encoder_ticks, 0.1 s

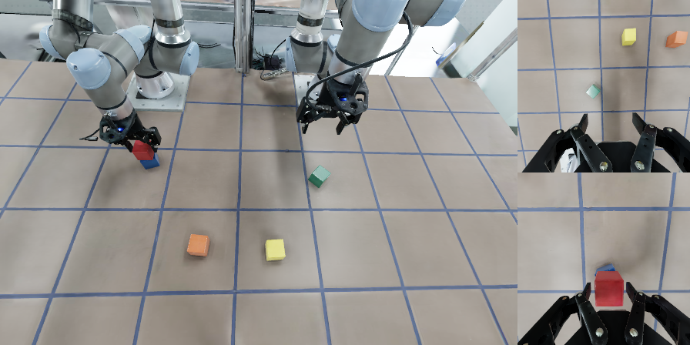R joints 77 -96 137 -132 -90 -13, 373 -318 78, 0 0 -100, 1 -100 0, 74. L joints -94 -84 -109 -76 90 -3, 427 215 254, 0 0 -100, 1 -100 0, 87. Camera 814 18 707, -50 6 -87, 2 100 6
2929,954,3606,547,1021,1900,74,983,1098,806,1178,3073,2018,87

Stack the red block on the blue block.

2929,922,3580,604,1021,1900,87,983,1098,806,1178,3073,2018,87
